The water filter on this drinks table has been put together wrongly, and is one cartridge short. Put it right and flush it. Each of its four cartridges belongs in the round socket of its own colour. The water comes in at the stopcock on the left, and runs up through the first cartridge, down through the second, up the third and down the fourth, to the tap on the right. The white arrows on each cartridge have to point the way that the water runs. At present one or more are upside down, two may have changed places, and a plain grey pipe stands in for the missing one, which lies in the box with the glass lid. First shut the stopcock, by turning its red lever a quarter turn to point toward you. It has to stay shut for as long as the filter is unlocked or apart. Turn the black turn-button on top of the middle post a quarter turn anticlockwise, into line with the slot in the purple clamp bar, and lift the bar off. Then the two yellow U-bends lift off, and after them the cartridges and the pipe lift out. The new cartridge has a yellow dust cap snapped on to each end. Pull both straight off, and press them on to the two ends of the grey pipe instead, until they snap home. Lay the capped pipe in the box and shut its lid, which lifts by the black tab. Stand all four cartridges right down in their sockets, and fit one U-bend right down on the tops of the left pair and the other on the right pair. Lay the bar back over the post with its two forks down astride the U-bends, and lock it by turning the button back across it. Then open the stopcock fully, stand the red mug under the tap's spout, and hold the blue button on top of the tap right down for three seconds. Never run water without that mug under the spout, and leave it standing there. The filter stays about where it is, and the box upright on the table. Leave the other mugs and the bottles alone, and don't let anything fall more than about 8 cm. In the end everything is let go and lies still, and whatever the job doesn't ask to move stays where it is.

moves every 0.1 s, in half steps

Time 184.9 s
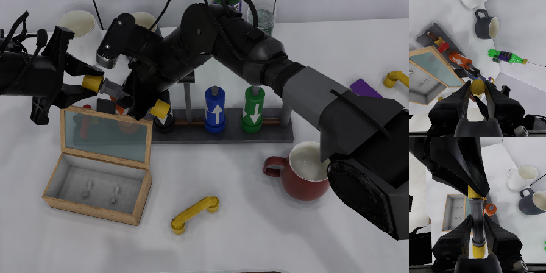C558 R466635355437577511521504598023 L455629358557569545539429559027

R500502497497502500485
R500502500499502499488
R500502500500500500488
R500502500500500500488
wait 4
L504500499501500507490
L507500499503500514490
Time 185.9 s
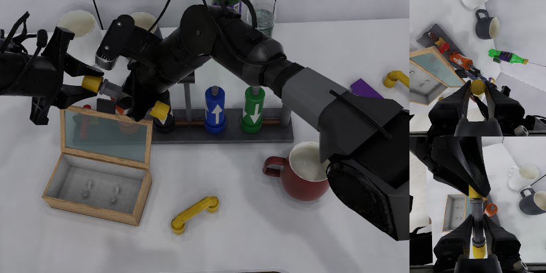C558 R466635354437577510522505598021 L455629358556570545540430559027

L510500499506498517490
R501496501 L513496499507498518490
R500492503 L510492499506500511490
R499492501 L507492499504500504490
R499492501 L507492499
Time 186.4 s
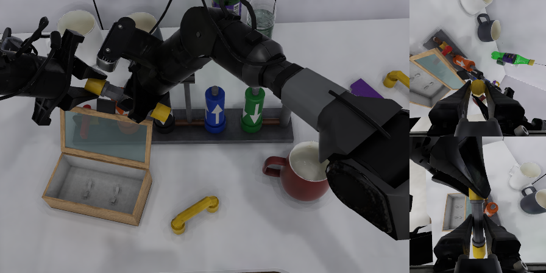C558 R466636354437577510522505597021 L456630358549574546546433559027

R499492501 L507492499
R499492501 L507492499
R499492501 L507492499
R500494500 L507494496
L507496496
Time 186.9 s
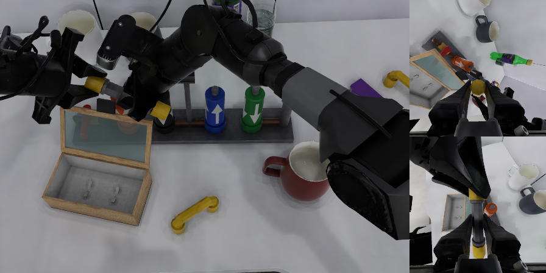C558 R466635355437577510522505597021 L456629358548573548546432558027

L506498494
L506500494
L504502496
L503502497
L503502497
L503502497
L503502497
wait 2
L501500499500500500516
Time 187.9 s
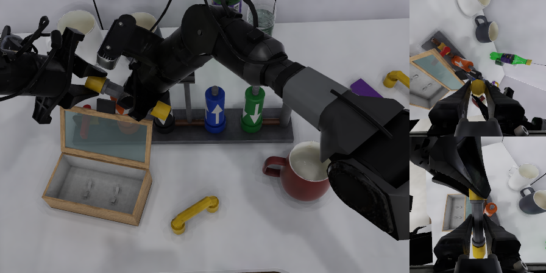C558 R466635354437577510522505597021 L456629358548573548546432557029

L501500499500500500516
L500500500500500500511
L487502507
L484502510
L484502510
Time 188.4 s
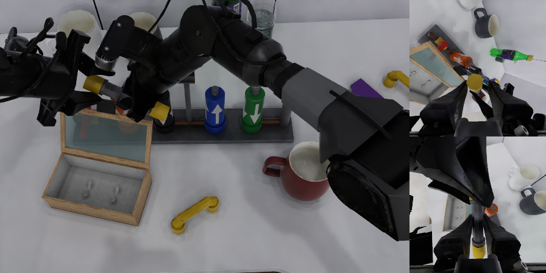C558 R465635354437577510521505598021 L458629357551573546547432557042

L487502507
L490502507
L494502506
L483484492
L472468480
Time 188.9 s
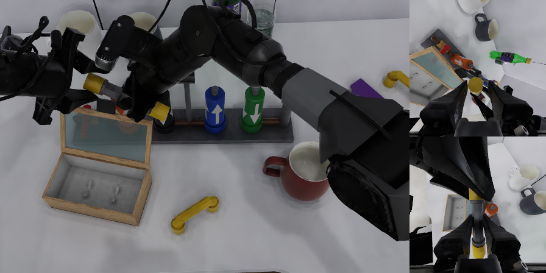C558 R466635354437577510521505598021 L456628357549573548546432557042

L466456469
L469454461500504503500
L470468459503510511500
L469480461506516520500
L462490456509522528500
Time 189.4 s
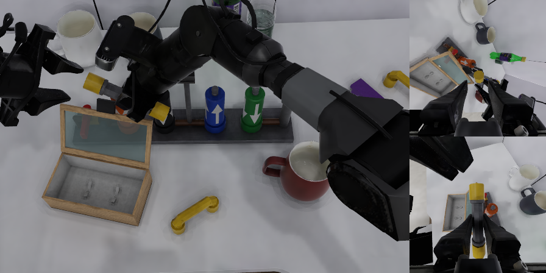C558 R466635354437577510521505598021 L448621351545575549552433554042

L459498451510526535500
R497506489500500492490 L456500448510528538500
R496512479501500484490 L455500446509528540500
R493524467501502473490 L452500446509526540500
R486532455501502467490 L452500446509526540500
